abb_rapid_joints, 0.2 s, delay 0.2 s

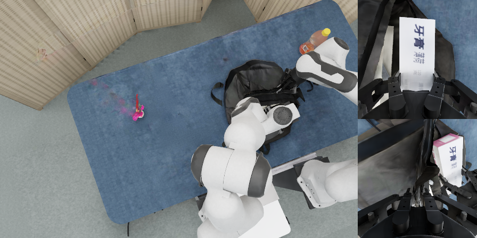R joints 6 3 -9 -141 34 128 36, 429 -189 137, -15 45 -88, -92 27 29, 12. L joints -164 -26 126 -145 48 166 -41, 306 -127 66, 3 -23 -97, -100 -10 0, 52. Camera 248 360 1383, 15 -5 -99, -31 -95 0
T_ROB_R: MoveAbsJ [6.0,2.9,-8.6,-141.0,34.4,127.7,36.4], vmax, fine, tool0;
T_ROB_R: g_MoveTo 12.2;
T_ROB_L: MoveAbsJ [-164.5,-25.9,125.5,-145.3,47.7,165.7,-41.3], vmax, fine, tool0;
T_ROB_L: g_MoveTo 52.1;

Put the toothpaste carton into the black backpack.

T_ROB_R: MoveAbsJ [5.8,2.7,-8.8,-141.6,33.9,127.9,36.4], vmax, fine, tool0;
T_ROB_R: g_MoveTo 0.0;
T_ROB_L: MoveAbsJ [-164.2,-26.5,125.3,-144.8,47.5,165.6,-40.9], vmax, fine, tool0;
T_ROB_L: g_MoveTo 68.0;
